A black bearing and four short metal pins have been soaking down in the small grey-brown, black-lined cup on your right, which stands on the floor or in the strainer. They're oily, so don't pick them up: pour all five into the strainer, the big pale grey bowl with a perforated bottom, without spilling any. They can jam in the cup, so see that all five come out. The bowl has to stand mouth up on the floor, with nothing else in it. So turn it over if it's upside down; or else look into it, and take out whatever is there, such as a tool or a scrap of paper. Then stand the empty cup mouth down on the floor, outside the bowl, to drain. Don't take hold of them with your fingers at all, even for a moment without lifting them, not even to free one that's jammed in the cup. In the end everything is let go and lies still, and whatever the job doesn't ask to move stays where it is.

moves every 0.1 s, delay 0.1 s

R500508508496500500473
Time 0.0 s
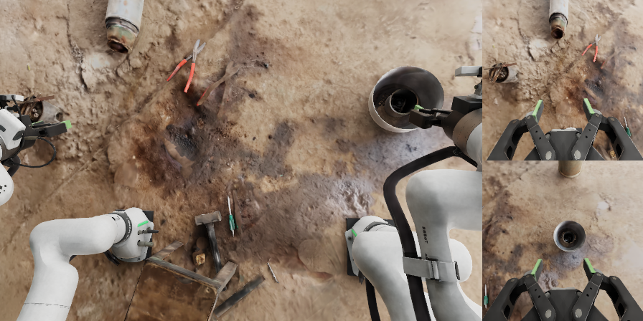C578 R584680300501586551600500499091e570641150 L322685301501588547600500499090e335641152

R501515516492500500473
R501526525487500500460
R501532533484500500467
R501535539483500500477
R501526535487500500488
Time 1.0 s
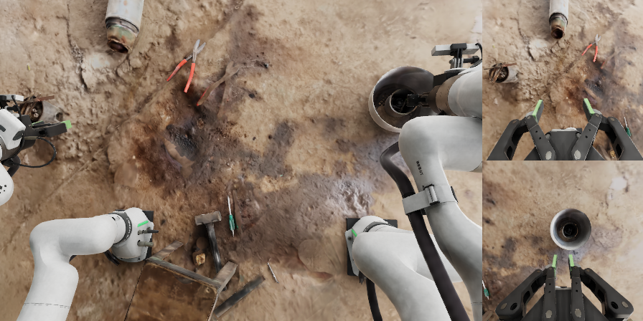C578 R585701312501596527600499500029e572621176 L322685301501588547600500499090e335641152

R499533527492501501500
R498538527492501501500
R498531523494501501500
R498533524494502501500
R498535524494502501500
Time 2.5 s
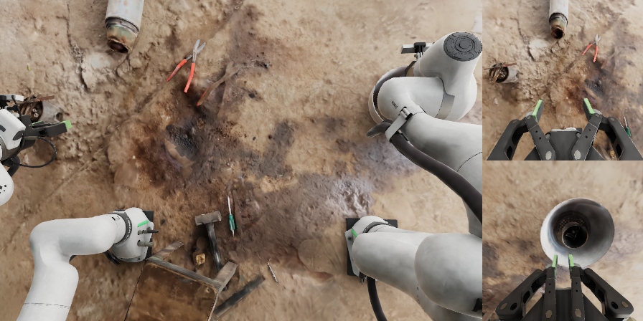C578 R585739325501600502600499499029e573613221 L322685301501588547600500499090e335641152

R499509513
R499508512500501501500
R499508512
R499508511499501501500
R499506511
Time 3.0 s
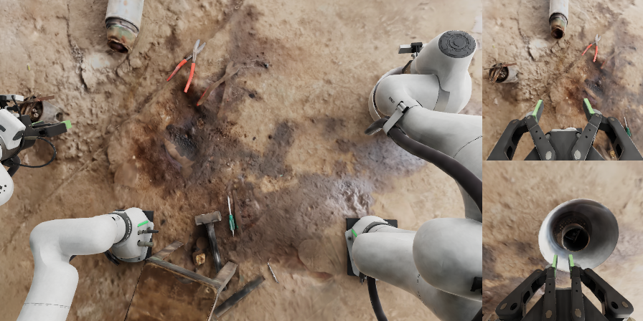C578 R585743326501600500600499500029e573614226 L322685301501588547600500499090e335641152

R498503510
R498501509
R498499508
R498498508
R498498507
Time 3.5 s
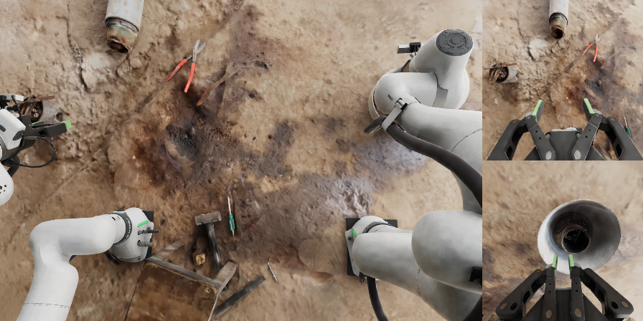C578 R585745327501600499600499500029e573615229 L322685301501588547600500499090e335641152

R499499506
R499500504
hold
hold
hold
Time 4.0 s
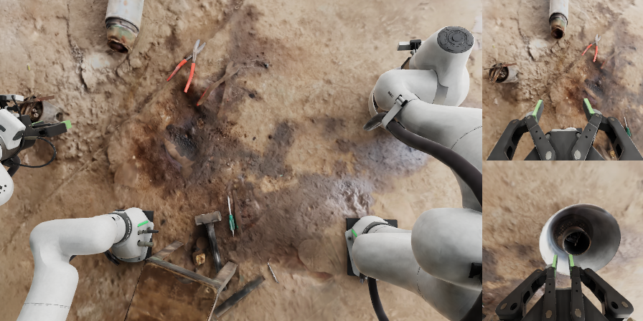C578 R585744329500600500600500499029e573615230 L322685301501588547600500499090e335641152

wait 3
R501506500
R501514500
R502528501
R502539503
R502534502
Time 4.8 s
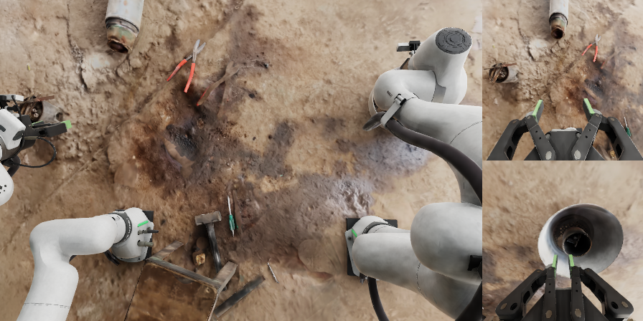C578 R585748330500600500600500498029e573616232 L322685301501588547600500499090e335641152

R502534501
R501530500
R501526501
R501523500
R500520499
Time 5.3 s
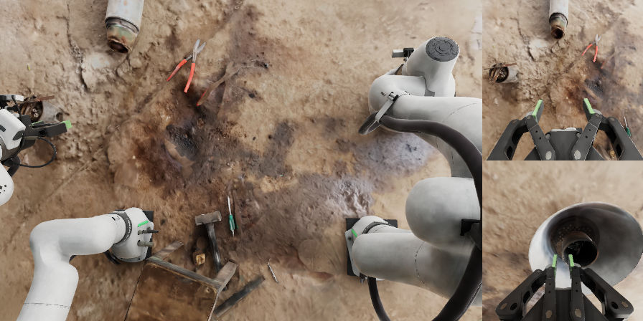C578 R586759330500600499600500498029e573619241 L322685301501588547600500499090e335641152

R500517499
R500514499
R499512499
R499511499
R499511499
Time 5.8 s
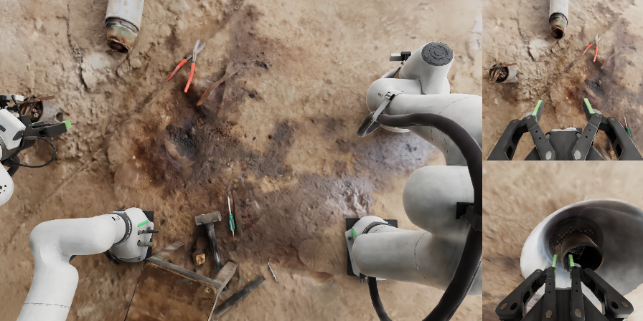C578 R586765330501600499600499498029e572621246 L322685301501588547600500499090e335641152

R499511499
R498509499
R498506499
R498503499
R498501499502499501471
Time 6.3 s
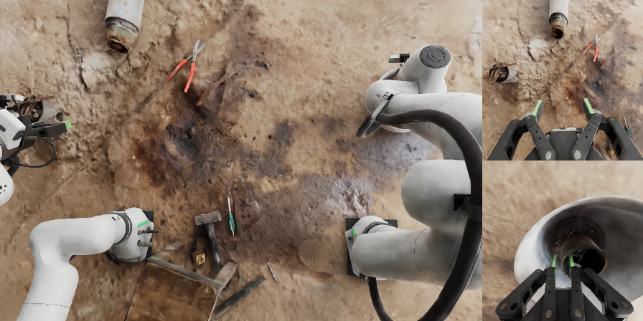C578 R586768330501600499600499498029e572622248 L322685301501588547600500499090e335641152

R498501499502499501471
R498501498501499501475
R498501497500499500485
R500501497500499500493
R500501497500499500493
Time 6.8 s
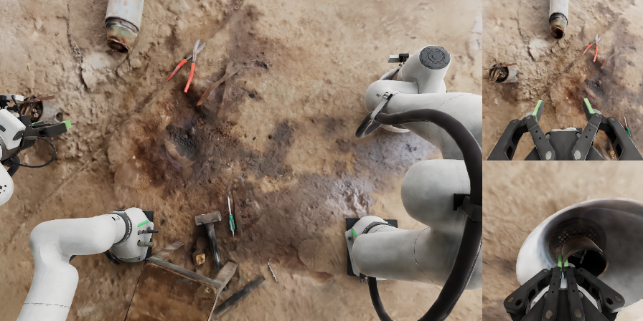C578 R586768331500600500600500498007e572622248 L322685301501588547600500499090e335641152

R500501497500499500493
R500501497
R500501497
R500501497
R500501497
R500501497
R500501497
R500501497
R500501497
R500501497
R500501497
R500501497
R500501497
R500496497
R500492497
R500479497
R500466497
R498447497500499502493
R497430499501499503493
R489419502502500510493
R483414504502500517493
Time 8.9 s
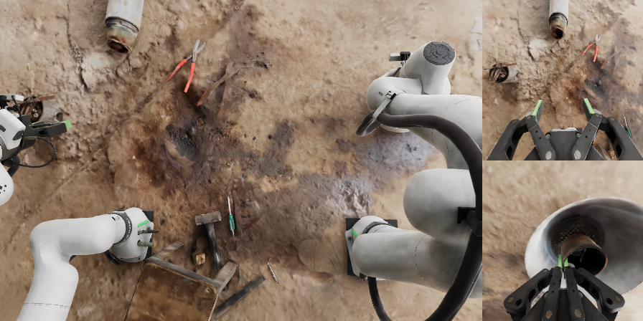C578 R584761330498600498600502499007e573619243 L322685301501588547600500499090e335641152

R479419505503500523493
R479426505503500526493
R483437505502500527493
R487445504502499527493
R490450505502499527493
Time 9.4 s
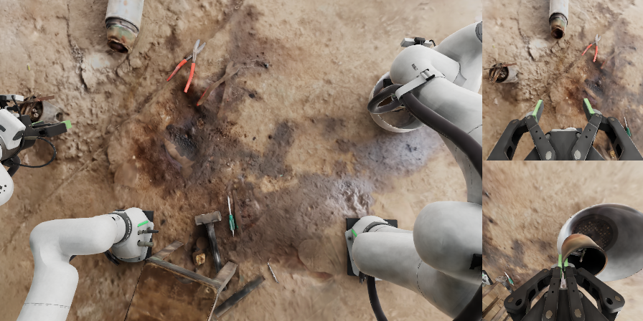C578 R576740330469595499595531498007e574615231 L322685301501588547600500499090e335641152

R491452506502500528493
R492456506502500524493
R494461507501500520493
R496469508501499513493
R497475508500499508493
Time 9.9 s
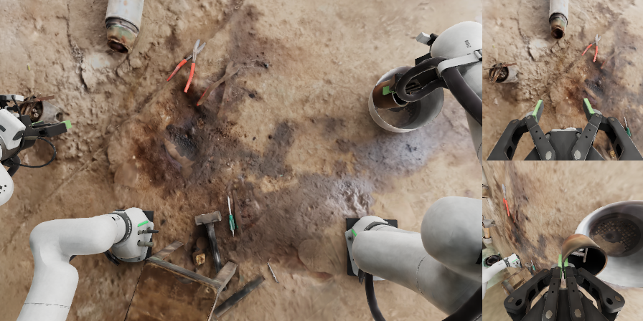C578 R572731329443582501582557498007e576616231 L322685301501588547600500499090e335641152

R499478507500499505493
R499478506500499504493
R500478506500500504493
R500477506500500503493
R501480505
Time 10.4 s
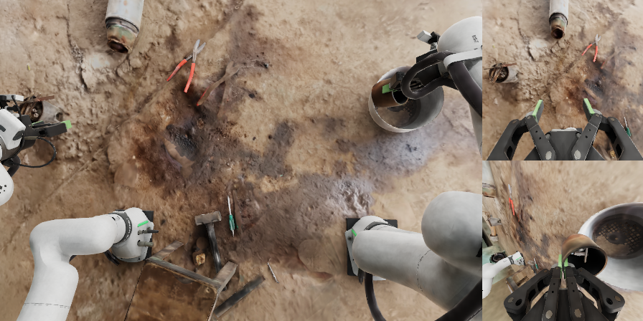C578 R572730330440580500580560499007e577616232 L322685301501588547600500499090e335641152

R500486502
R499492499
R498497497
R498499496
R498500497
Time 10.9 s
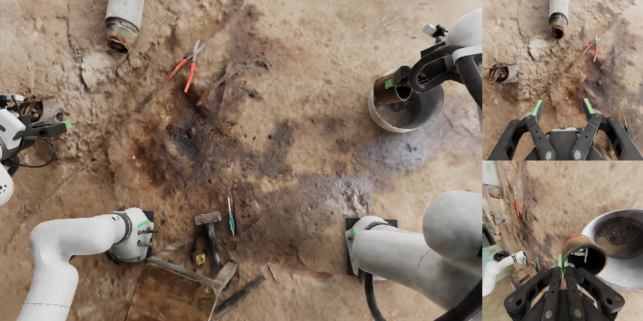C578 R572725332438578500578562500007e577616232 L322685301501588547600500499090e335641152

R499500497
R499500498
R499500497
R499501497
R499501497
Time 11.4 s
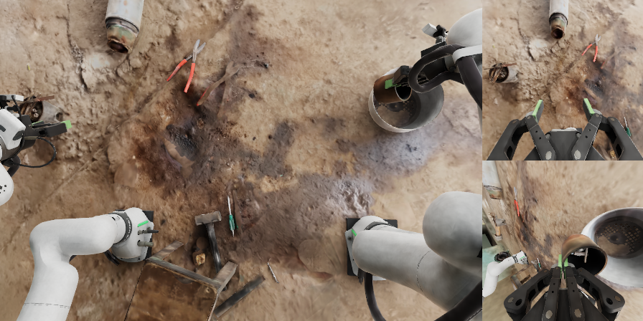C578 R572725332438578500578562499007e577616232 L322685301501588547600500499090e335641152

R499502498
hold
hold
hold
hold
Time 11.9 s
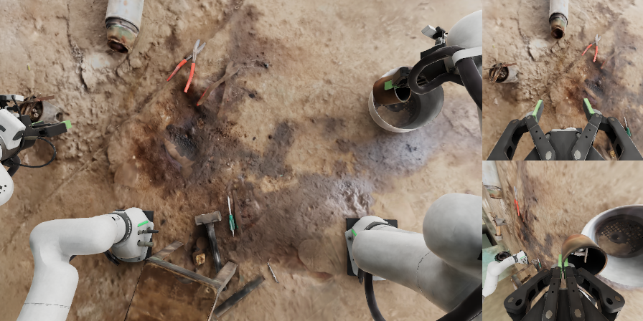C578 R572725331438578500578562498007e577616232 L322685301501588547600500499090e335641152

hold
R502500501501500504493
R503499501501500508493
R506497501501500516493
R508495500501499523493
R512495502502499527493
R515495506502499529493
R515496509502499530493
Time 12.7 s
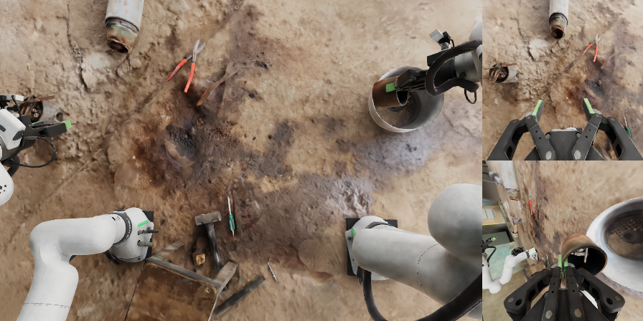C578 R572723328424565501565576497007e579617235 L322685301501588547600500499090e335641152

R515497510502499530493
R517501511502499531493
R519504511503499531493
R522506510503499532493
R524508509503499532493
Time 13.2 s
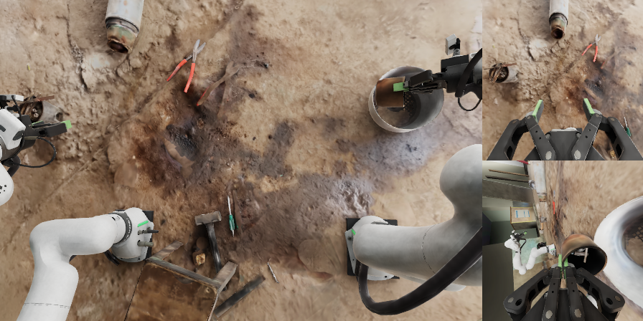C578 R576722328407537502536593497007e587624248 L322685301501588547600500499090e335641152

R526508509503499533493
R526508508503499533493
R526507508503499533493
R526505507503499533493
R525502506503499531493
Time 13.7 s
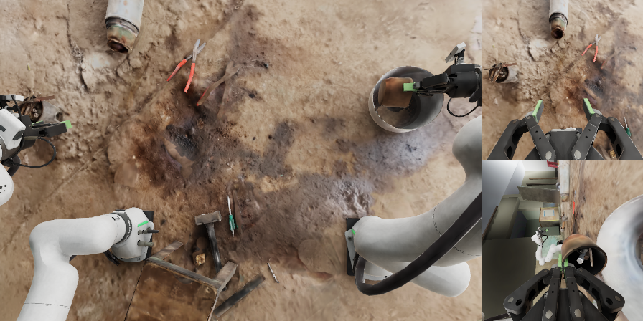C578 R584725329400504502504600497007e600639263 L322685301501588547600500499090e335641152

R524498504504499530493
R523494503504499528493
R522490502504499526493
R522487501504500525493
R522485500503500525493
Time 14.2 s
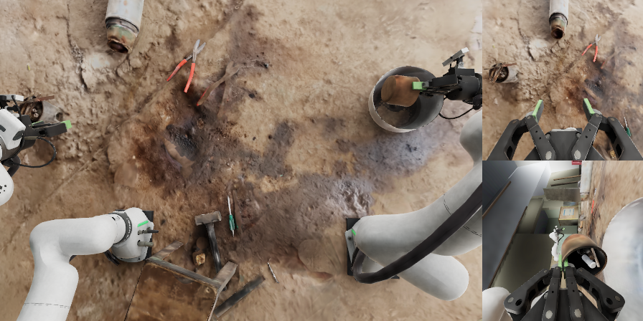C578 R590725330402478502478598498007e610654269 L322685301501588547600500499090e335641152

R523482500502500526493
R523480499501500526493
R524473499501500527493
R525468498501500528493
R527455498501500530493
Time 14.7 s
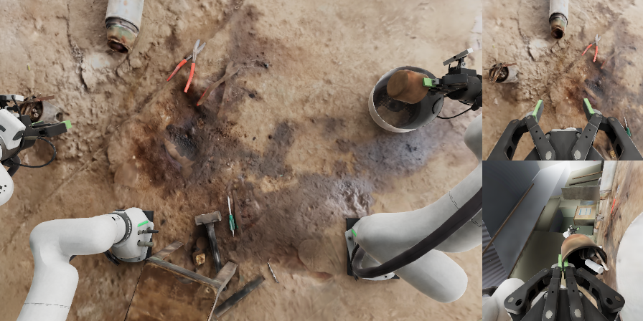C578 R595718331410457502457590499007e616661270 L322685301501588547600500499090e335641152

R528446497502500532493
R526450497501500529493
R523459496501500525493
R516476495500501518493
R511488495499502513493
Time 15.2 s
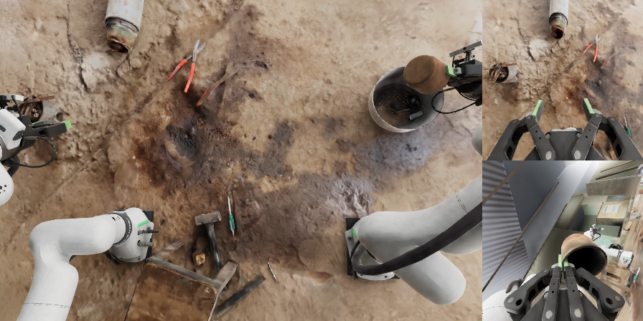C578 R601701332424435499435576500007e620663268 L322685301501588547600500499090e335641152

R508496495499502510493
R507498496499502509493
R507498496499502508493
R507498496499502508493
R507499496499502507493
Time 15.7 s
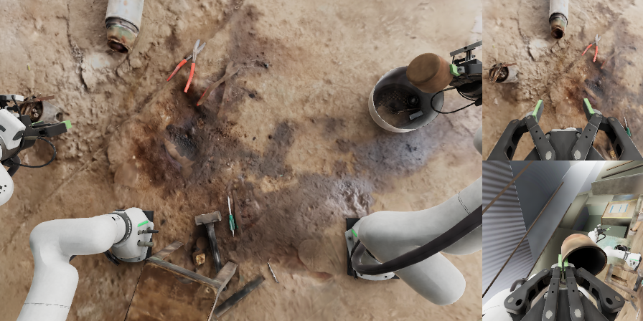C578 R602699331427431500431573500007e620663267 L322685301501588547600500499090e335641152

R505500497500501505493
R503502499500501503493
R501502500
R500502501
R499502501
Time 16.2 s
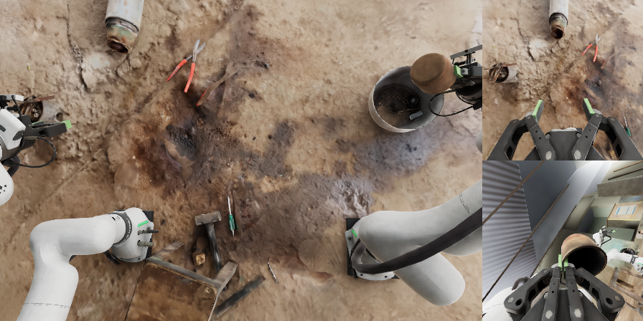C578 R604698330431427502427569500007e621663267 L322685301501588547600500499090e335641152

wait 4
R497504501501499495493
R495507501500499491493
R489513501500499484493
R483519500500499476493
R479522500500500471493
R476521499501500468493
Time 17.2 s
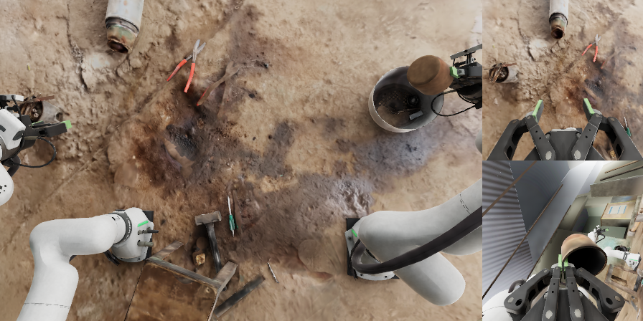C578 R602702331424435502435576499007e620662267 L322685301501588547600500499090e335641152

R476518499502500467493
R477517497502500467493
R478517496502500467493
R479517495502501468493
R480517493502501469493
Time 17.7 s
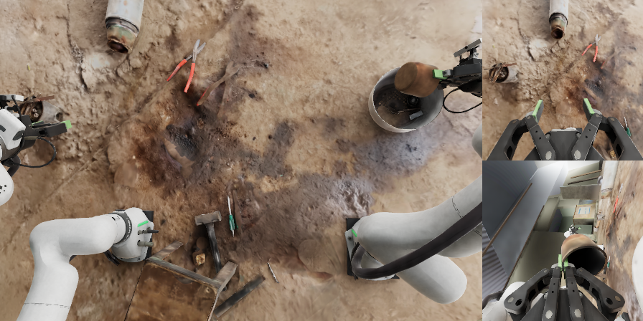C578 R596709332406465501465594498007e614653266 L322685301501588547600500499090e335641152

R481517491502501469493
R482516490502501469493
R483515489502501469493
R484514489502501469493
R484513488502500469493
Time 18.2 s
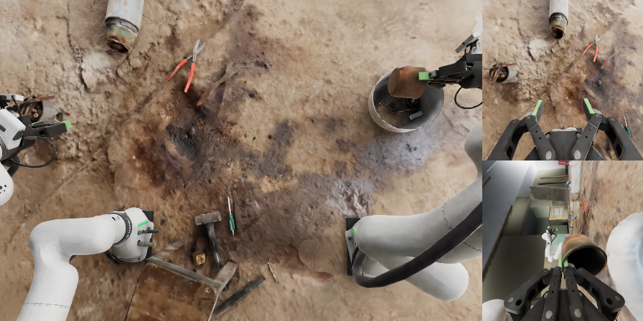C578 R589716334400499500499600497007e605642262 L322685301501588547600500499090e335641152

R486513488503500469493
R487512487503500469493
R490512488502501469493
R493511488502501470493
R497507488501501477493
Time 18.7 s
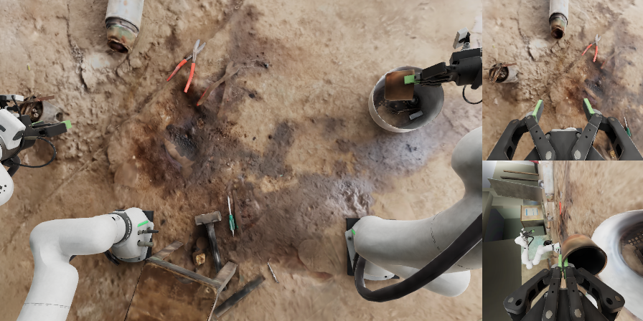C578 R583722333405533499533595498007e594630255 L322685301501588547600500499090e335641152

R500505488501501479493
R502505489502501481493
R504507491502501480493
R504505492502501482493
R504503493502500482493
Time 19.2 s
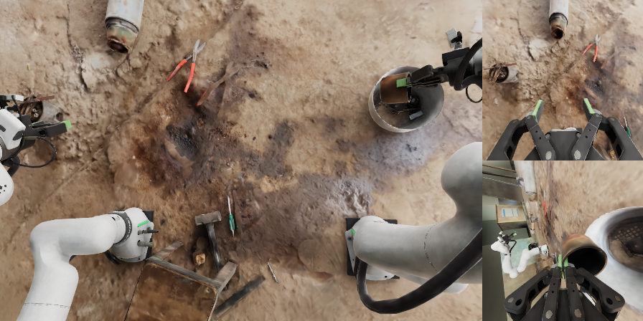C578 R579726332414551499551586498007e587624248 L322685301501588547600500499090e335641152

R505503493502500482493
R507501494502500485493
R508499495503500489493
R509497495503500492493
R511497496503500493493
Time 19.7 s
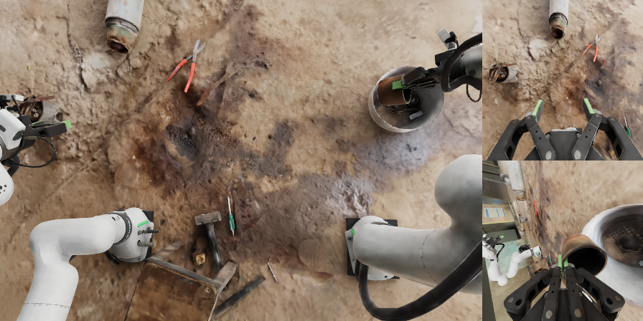C578 R577728331420560499560580497007e584621244 L322685301501588547600500499090e335641152

R512498497503500493493
R512497497503500493493
R510496498502500494493
R506496498502500496493
R503497498
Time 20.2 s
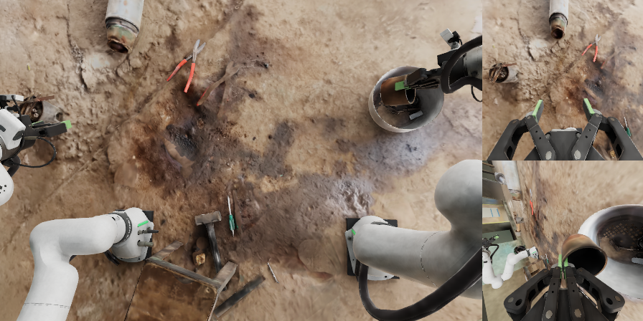C578 R580727331424564500564576499007e583620242 L322685301501588547600500499090e335641152

hold
R500502500
R500503501
R500503502
R500502502
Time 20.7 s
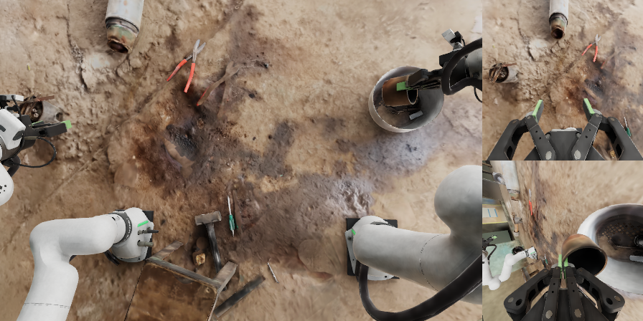C578 R580726330425566501566575499007e582619240 L322685301501588547600500499090e335641152

R501502502
R501502502
R501502502
R493498501500500503493 L511503502499502497500
R485494501500500505493 L522505505497505494500
R475488501500500507493 L536509508495508489500
R465483500500500510493 L547512511494510486500
R460479498500501512493 L551513512493512485500
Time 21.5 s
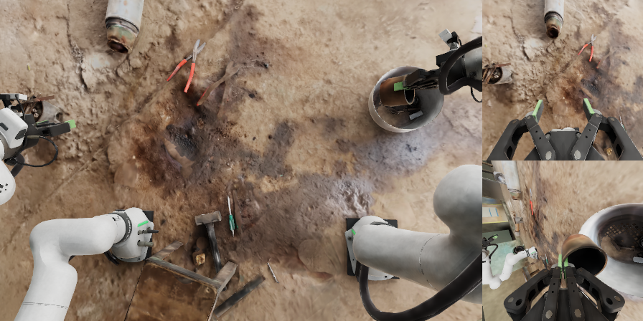C578 R577726330423564500564577499007e582619240 L327687302507589545600494496090e333640154

R458477496500501512493 L552511513492512484500
R458477495500501512493 L552508514492512484500
R458476494501501512493 L552507515493512484500
R468479494501501510493 L538504513495509489500
R468482494501502510493 L538503512495508489500
